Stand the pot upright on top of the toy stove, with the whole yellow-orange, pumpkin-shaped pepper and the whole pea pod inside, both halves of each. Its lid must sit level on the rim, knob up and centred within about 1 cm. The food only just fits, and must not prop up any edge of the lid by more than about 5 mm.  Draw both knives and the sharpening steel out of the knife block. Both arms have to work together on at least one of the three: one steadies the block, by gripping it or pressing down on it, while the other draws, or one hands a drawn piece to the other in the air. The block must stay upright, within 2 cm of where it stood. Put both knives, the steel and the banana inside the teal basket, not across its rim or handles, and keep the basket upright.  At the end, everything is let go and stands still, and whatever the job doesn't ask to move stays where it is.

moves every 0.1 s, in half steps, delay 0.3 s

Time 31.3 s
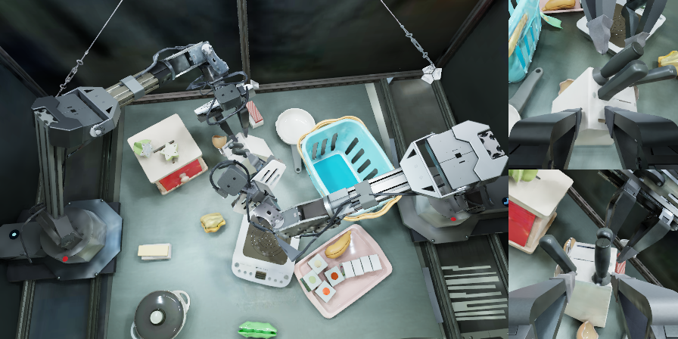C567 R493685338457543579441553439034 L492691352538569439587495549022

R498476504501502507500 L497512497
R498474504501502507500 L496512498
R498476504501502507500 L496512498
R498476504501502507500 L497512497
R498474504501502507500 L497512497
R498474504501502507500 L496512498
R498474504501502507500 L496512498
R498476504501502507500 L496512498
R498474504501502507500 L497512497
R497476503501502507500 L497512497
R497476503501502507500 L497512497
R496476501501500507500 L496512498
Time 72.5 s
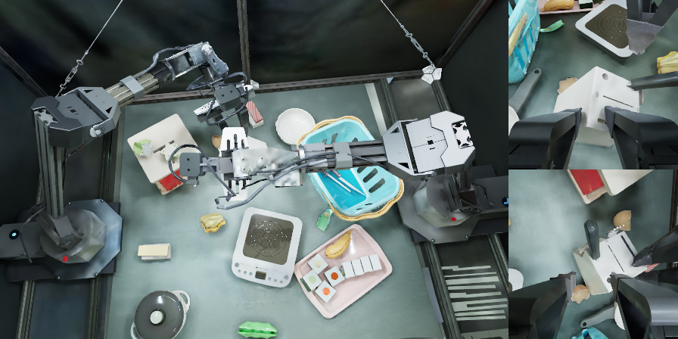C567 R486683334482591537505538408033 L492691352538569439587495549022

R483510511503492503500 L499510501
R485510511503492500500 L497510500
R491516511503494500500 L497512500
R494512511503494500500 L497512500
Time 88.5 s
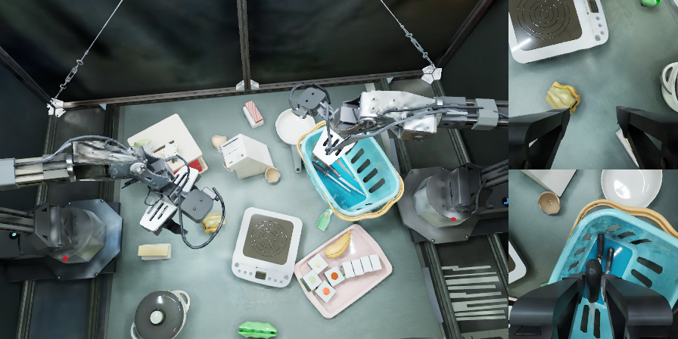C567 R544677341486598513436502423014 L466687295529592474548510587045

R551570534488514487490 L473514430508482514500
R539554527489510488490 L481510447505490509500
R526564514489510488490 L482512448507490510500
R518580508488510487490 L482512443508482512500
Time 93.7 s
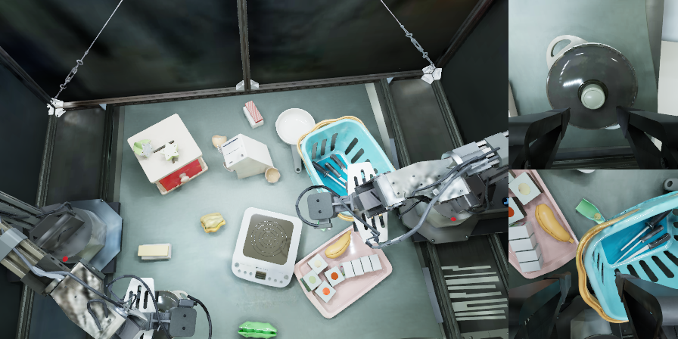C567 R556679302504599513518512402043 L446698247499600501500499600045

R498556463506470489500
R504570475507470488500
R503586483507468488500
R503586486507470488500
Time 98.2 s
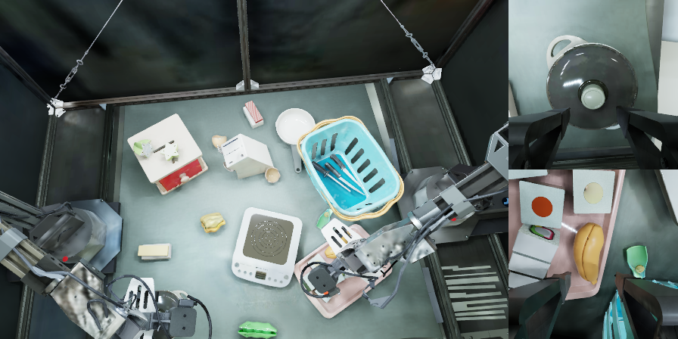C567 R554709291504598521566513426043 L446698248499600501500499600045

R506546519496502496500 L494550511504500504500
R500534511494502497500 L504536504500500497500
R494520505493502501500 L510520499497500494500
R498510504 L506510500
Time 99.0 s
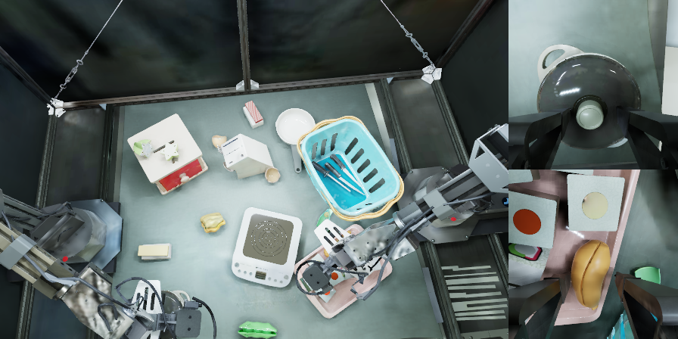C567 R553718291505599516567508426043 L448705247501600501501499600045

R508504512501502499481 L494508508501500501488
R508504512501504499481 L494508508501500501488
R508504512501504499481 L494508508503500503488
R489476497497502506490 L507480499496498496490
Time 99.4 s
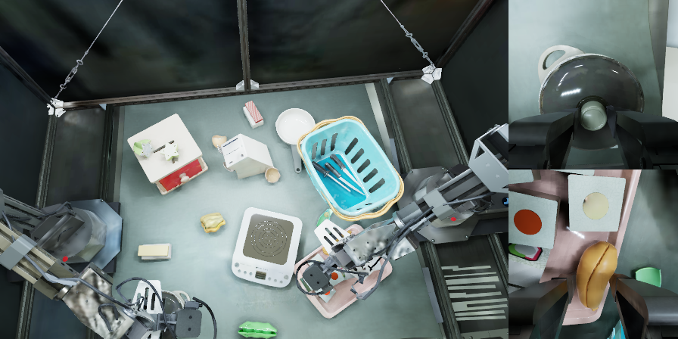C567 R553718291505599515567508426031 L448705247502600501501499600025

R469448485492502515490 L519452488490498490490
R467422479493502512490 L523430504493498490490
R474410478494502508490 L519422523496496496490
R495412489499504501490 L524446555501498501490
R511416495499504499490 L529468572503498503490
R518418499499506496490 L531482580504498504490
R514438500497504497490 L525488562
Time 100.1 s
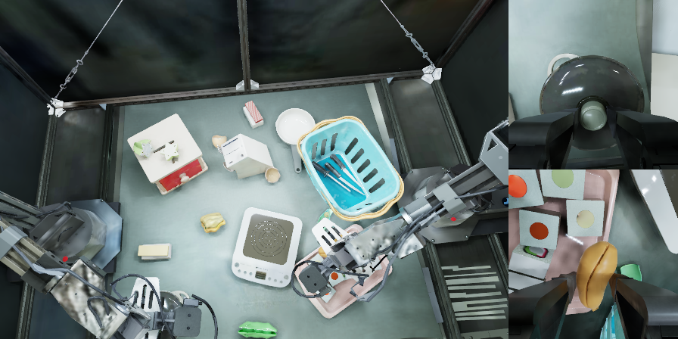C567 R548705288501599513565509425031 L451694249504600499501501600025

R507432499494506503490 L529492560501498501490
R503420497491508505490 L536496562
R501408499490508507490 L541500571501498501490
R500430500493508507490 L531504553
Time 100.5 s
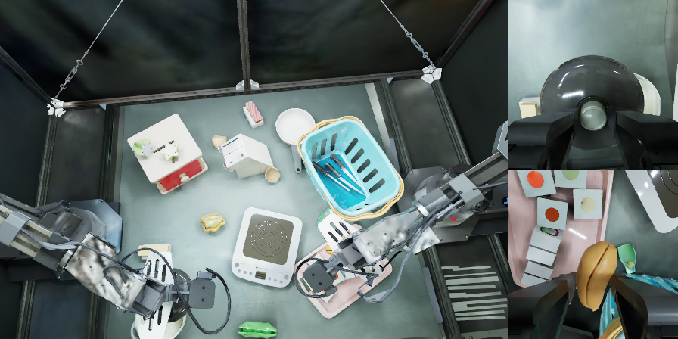C567 R551694288504599513564507423031 L456693261502600501501499600025

R504434513493508507490 L528512548
R506426521490510507490 L529522549
R508414529488512508490 L536528556
R505434523493510507490 L527520543
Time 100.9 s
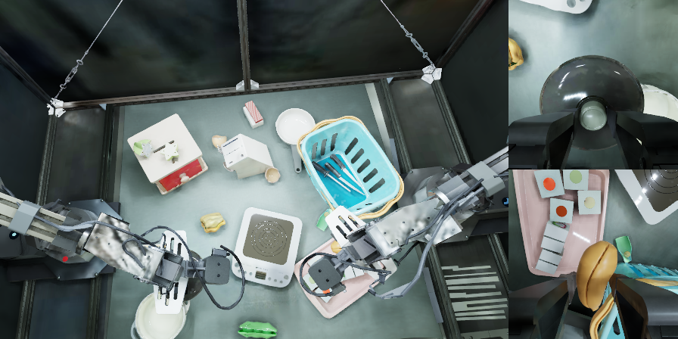C567 R551682287502600509562506421031 L462693271501600502500498600025

R510454540493510507490 L506530524501498504490
R516462559490510507490 L488542514501500510490
R522464576490512507490 L477554511501500513490
R522478562493510504490 L476548512501500513490
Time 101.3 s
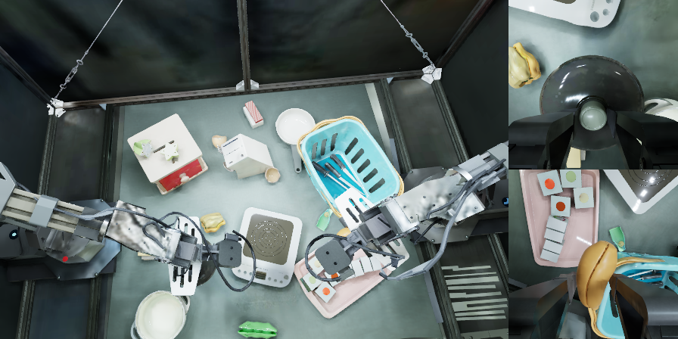C567 R553671292499600504558504418031 L467697278501600502500498600025

R521492563494508503490 L481548509500500508490
R522502570493508501490 L487552509
R523504583491512503490 L487558509
R518506563494510503490 L488542508
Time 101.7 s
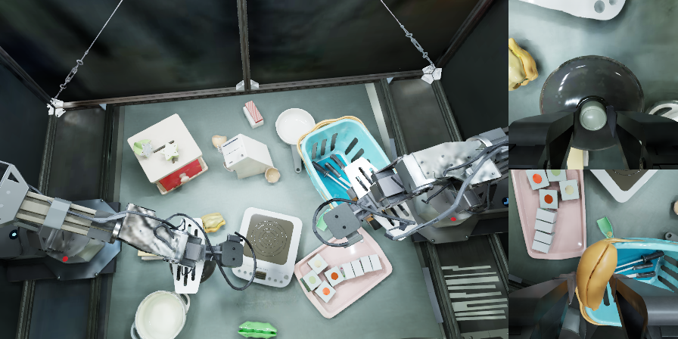C567 R555666303495600499554502416030 L465705279496600503501497600025

R516510561494510503490 L493532504
R519514564494508503490 L497532503500498500490
R520516580491512503490 L500532503
R516514559493510501490 L497524503499498499490
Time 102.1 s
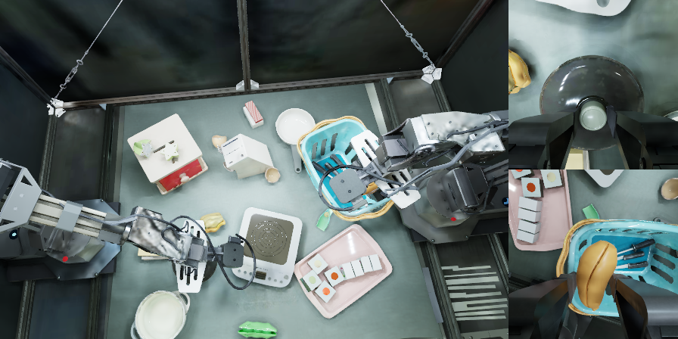C567 R558666314493600496551500414030 L465711279496600503501498600025

R513534543493510501490 L494522503
R512558536491508503490 L493524504
R510572543490512504490 L493526504
R509554530491510503490 L490520504
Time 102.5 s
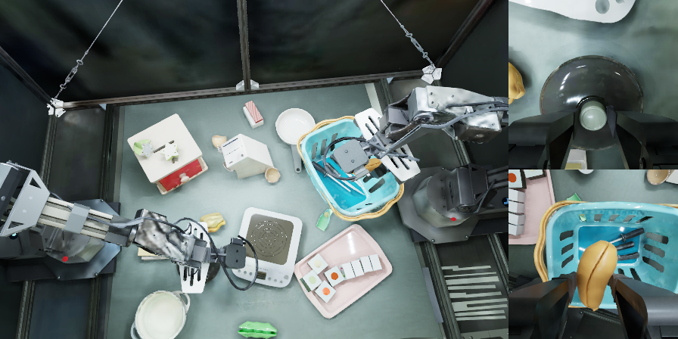C567 R560668325490599493547499412030 L466715279498600502501498600025

R507558516491508503490 L493512504500498500490
R504572504490506501490 L496508504499498499490
R504586507490508501490 L497508503499498499490
R505572506492510500490 L496506504
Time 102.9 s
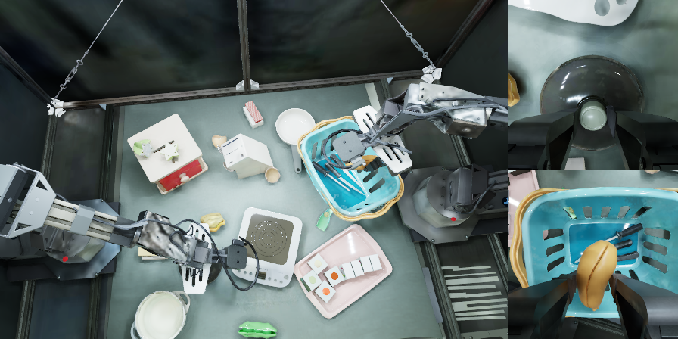C567 R561678332486598489544496410030 L467718279499600502501498600025

R506574503493508498490 L493506504500498500516
R506582500494504497490 L491506505500498500516
R506590500494504497490 L490506504499498501512
R521586494493504490490 L489504505
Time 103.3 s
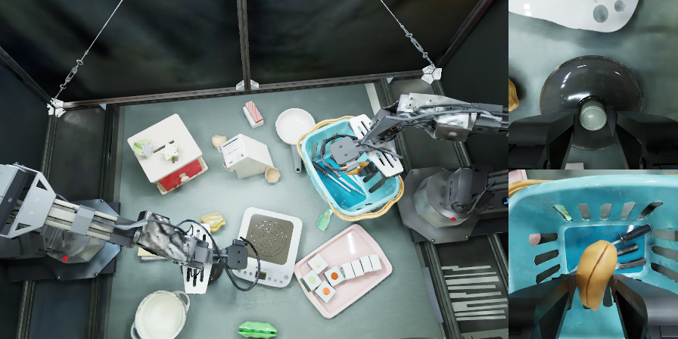C567 R561690333484598486541494409030 L468718279501600502501498600029

R537582487491504481490 L489504505
R537560487491504481490 L487504507
R520554492495504491490 L501478501499498496500
R507554499 L513452496498500489500
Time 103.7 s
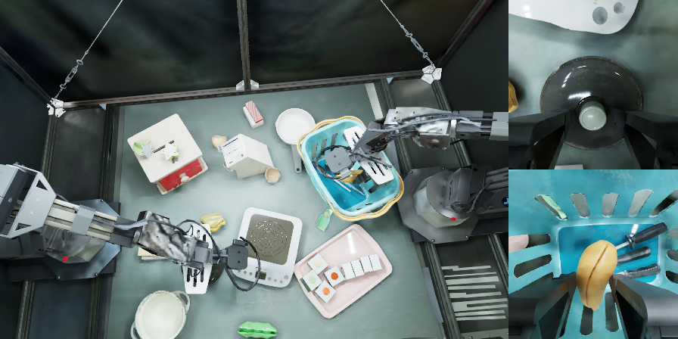C567 R562702332487598484541491409030 L469718279502600501501499600040

R496540504501502504490 L489442485497500491500
R490522507501502507490 L463442475499500499500
R489510505503502509490 L440450468500500506500
R496508504 L431458461501502507496
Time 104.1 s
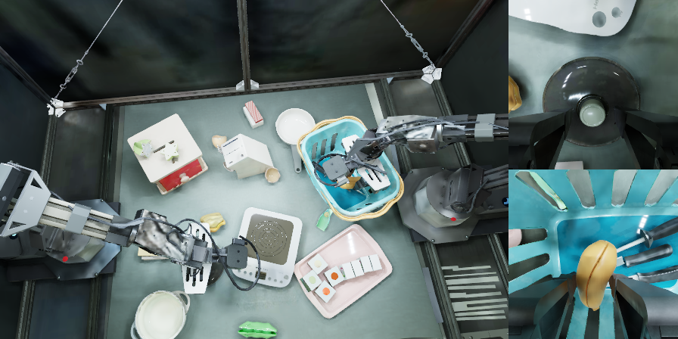C567 R563711332489598483541489409030 L469713278505600501500499600040

R506510500 L431462458
R511510498 L432464457501500504500
R511510498497504497515 L431476455
R510508496497504497515 L427490454500502503500
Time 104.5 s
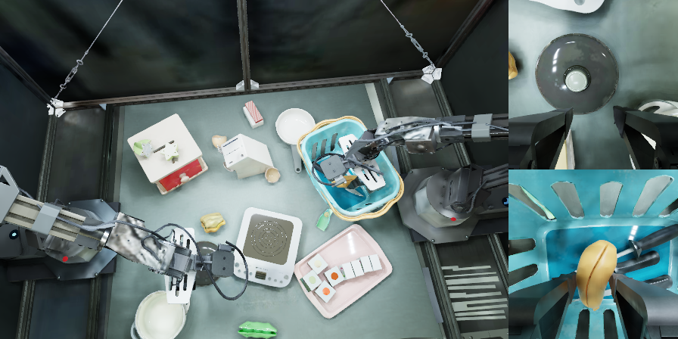C567 R560711333484598485541493409030 L462705272503600501500499600038

R510508496497504497512 L444500470
R511508498 L460522480501502504500
R511508498 L471544486501496504500
R496484504500502506500 L476538492
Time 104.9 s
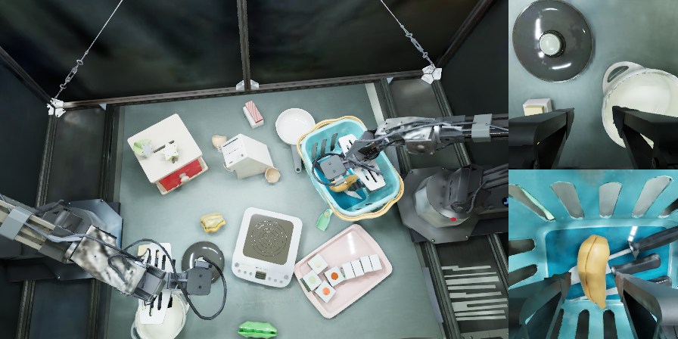C567 R560711333484598485541493409044 L450701263503600501502499600037

R480458511504502513500 L484522498
R474450513504504516500 L489512502
R494438505501504504500 L490510504
R517430498497504494500 L489510505
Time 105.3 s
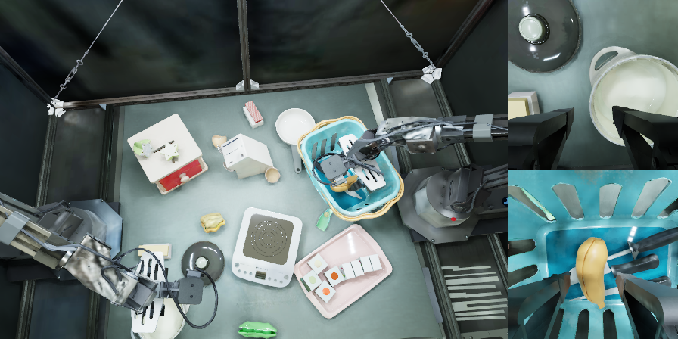C567 R559709333481597486542495409044 L448705261502600501500499600037

R530424491493504487500 L489510505
R521450494495504491500 L489510505
R499448501500506500500 L490508504
R479438506505508509500 L490508504
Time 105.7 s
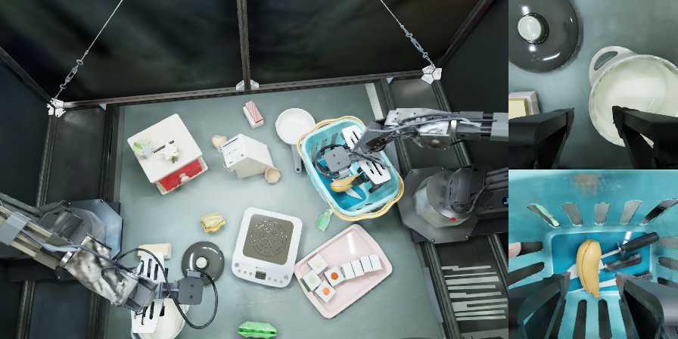C567 R559699333481597486542495409044 L448705261502600501500499600037

R479446506504508510500 L493506504
R501460499500520497500 L493506504
R524468494498534486500 L493506504
R521466494499540482500 L493506504
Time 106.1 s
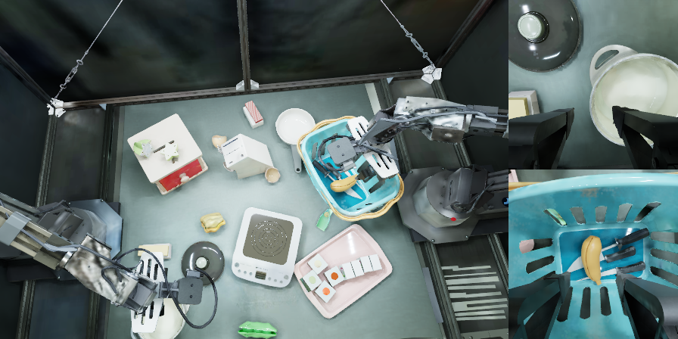C567 R559689334480597487539496408044 L447705261502600501500499600037

R509464497501540483500 L493506504
R503462500502542484500 L494506503
R503466500502540484500 L496504501
R501476501502528490500
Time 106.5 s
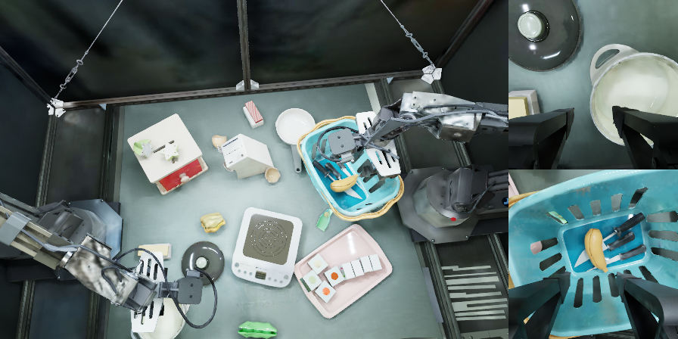C567 R562682333486599491516494402044 L447705261501600501500499600037

R503480503503524492500
R503482503503524492500
R504484502502524493500
R504486502502522493500
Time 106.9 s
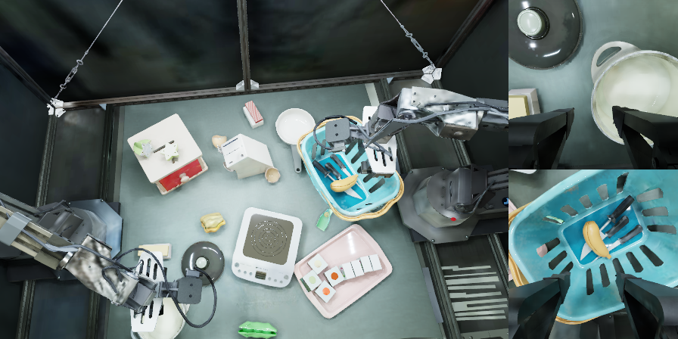C567 R562678333492600495498494400044 L447706261501600501500499600037

R501490501502514496500
R503490503502512496500
R503490503502514496500
R504490502502514496500
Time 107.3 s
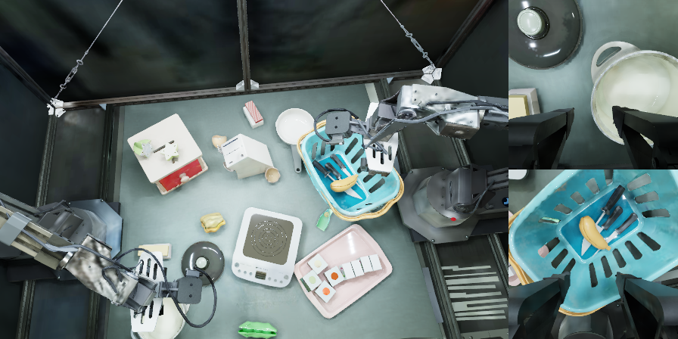C567 R564675333495600497484496401044 L447706261501600501500499600037

R501494501500510497500
R501498501500506497500
hold
hold
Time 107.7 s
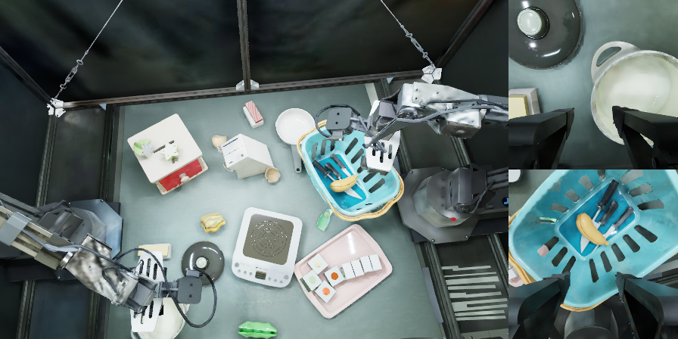C567 R564674334497600498477498403044 L447706261501600501500499600037

hold
hold
hold
hold
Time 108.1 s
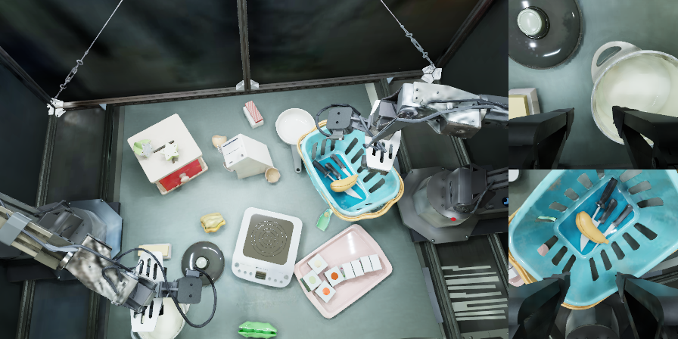C567 R565673334498600498476498403044 L447706261501600501500499600037

hold
hold
L493514504501500504500
L483528511505500509500
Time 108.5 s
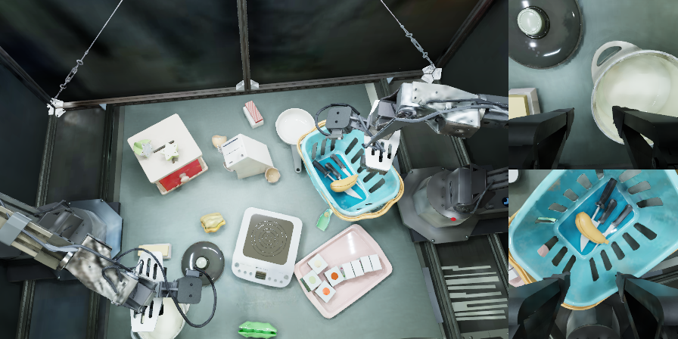C567 R564673334498600498476498403044 L446706261501600501500499600037

L488534508504500507500
L496534504
L503534500
L504532499500500497500
L510520496497500494500
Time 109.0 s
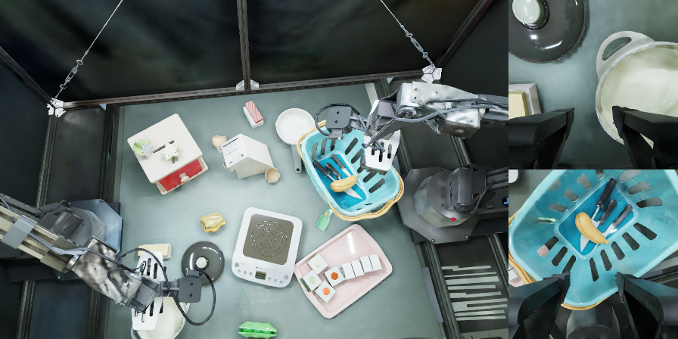C567 R564673334498600498476498403044 L444711262496600504500496600037

L517508492497500491500
L514502495497500494500
L506502497
L504500499500500497464
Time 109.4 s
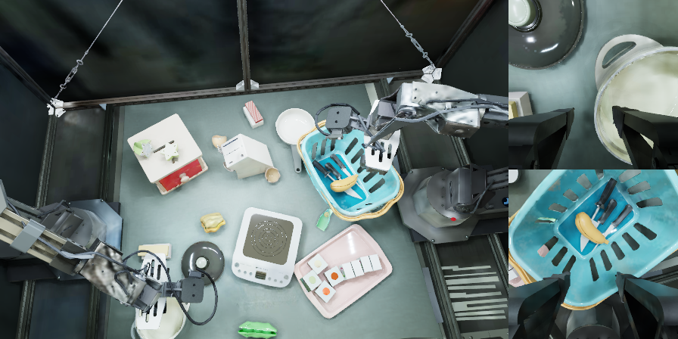C567 R564673334498600498476498403044 L446715262499600503500497600037

L503498497500500497464
L501498499499500499479
hold
hold
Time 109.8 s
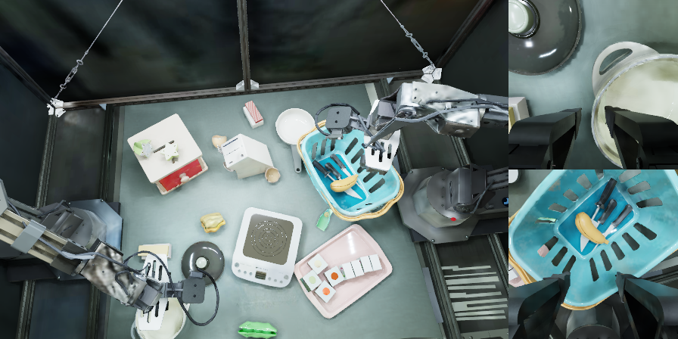C567 R564673334498600498476498403044 L446715261500600502499498600012

hold
L521472494496500490499
L542444486492500483499
L551426513496502490500
L554418543500502500500
L560430559503500503500
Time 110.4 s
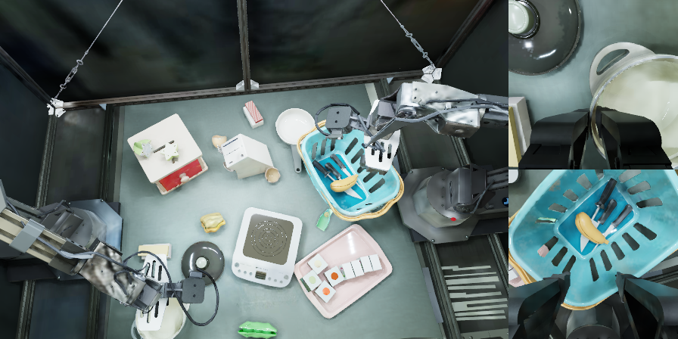C567 R564673334498600498476498403044 L448713260503600501499499600002

L566440556501500501500
L569450550
L550468533
L553472533500500497500
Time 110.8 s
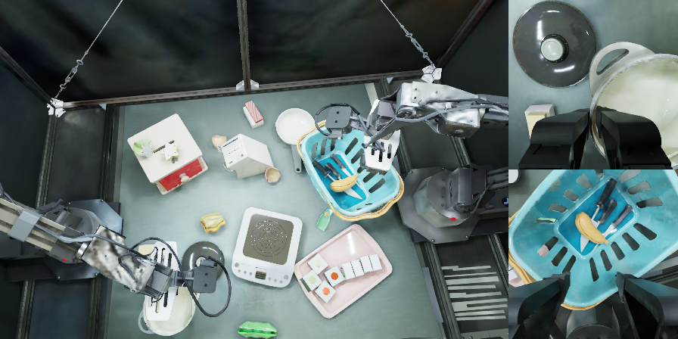C567 R564673334498600498476498403044 L456702268500600502501498600002

L564474536
L575470548499502496500
L557476537
L557484537
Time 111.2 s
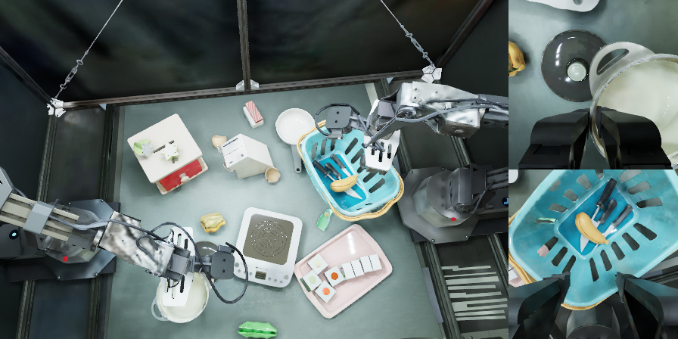C567 R564673334498600498476498403044 L465698274499600502503498600002

L565490540499502496500
L578490551500502494500
L558488539
L558490539
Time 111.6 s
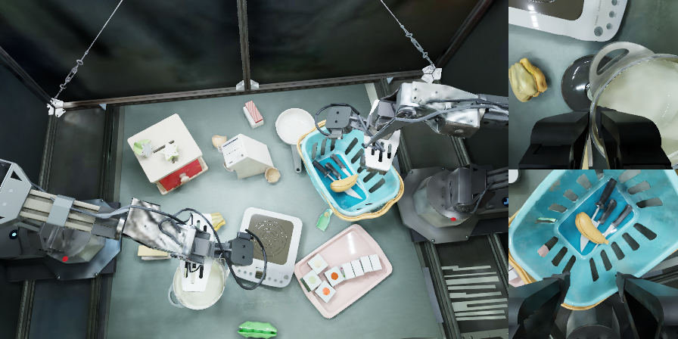C567 R564673334498600498476498403044 L474697281499600502504498600002

L567490542500504494500
L575492553
L555490541
L557488540
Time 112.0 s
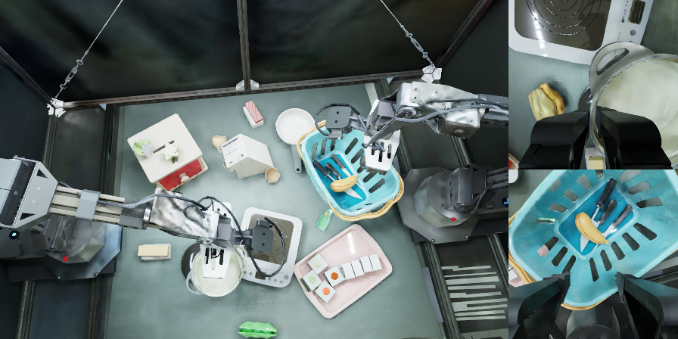C567 R564673334498600498476498403044 L482698287499600502505498600002

L566488545500502494500
L576488555500502494500
L557486543500500494500
L557486543500500494500
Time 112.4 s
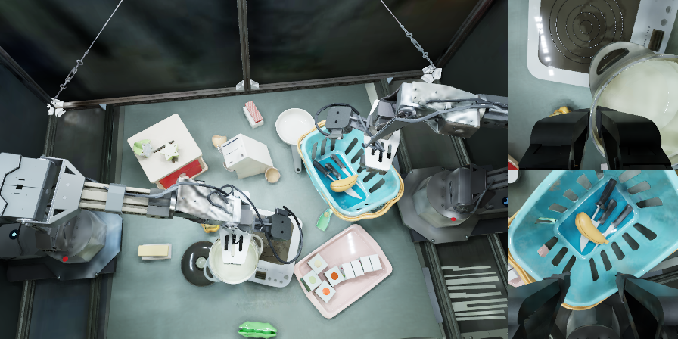C567 R564673334498600498476498403044 L491699294498600502507498600002

L566484545500502494500
L568486549500502494500
L557492543502500493500
L548500531500500492500
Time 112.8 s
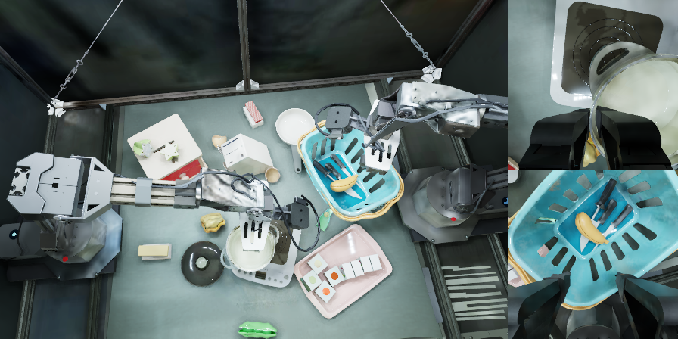C567 R564673334498600498476498403044 L502701301497600502509498600002

L528508521499500496500
L511514517499502499500
L512502516500500494500
L516494515502500490500
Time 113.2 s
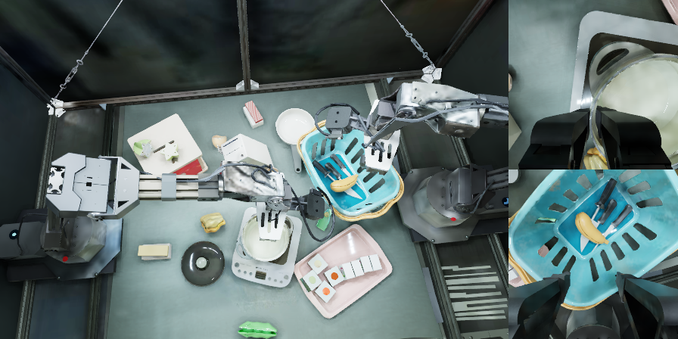C567 R564673334498600498476498403044 L508705306496600502509498600002

L515494513502498493500
L511494512
L508492512502498496528
L508490512502498496528
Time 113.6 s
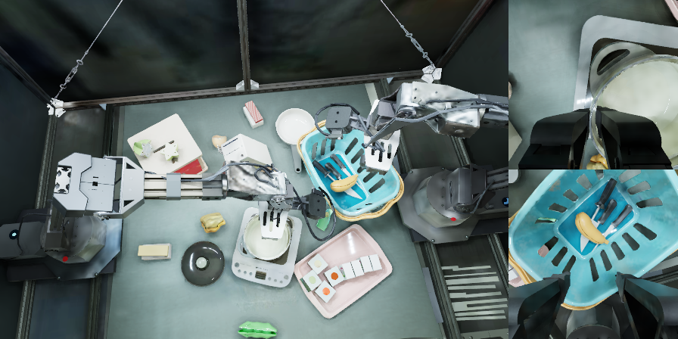C567 R564673334498600498476498403044 L509706307498600501510499599002

L508484509500498494519
L508482509502498493500
L508482509502498493500
L507482507
